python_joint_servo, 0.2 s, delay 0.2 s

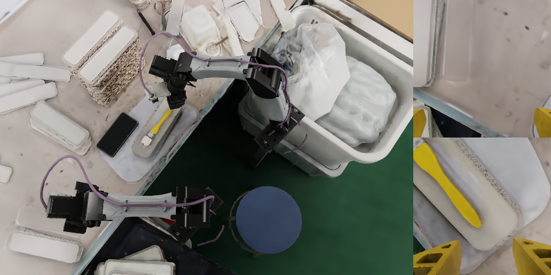R joints 29 110 86 -50 -11 -34, 354 2 106, 14 30 -94, 90 -43 0, 42. L joints 43 82 72 -49 4 7, 267 466 204, 42 30 -86, 58 -82 0, 90. Camera -66 243 1260, 19 -19 -96, -72 -70 0
right.servo_j([0.509, 1.919, 1.493, -0.866, -0.194, -0.597])
right.gripper.move(0.042)
left.servo_j([0.753, 1.435, 1.252, -0.856, 0.068, 0.123])
left.gripper.move(0.090)

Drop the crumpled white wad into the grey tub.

right.servo_j([0.325, 1.765, 1.351, -0.697, 0.064, -0.144])
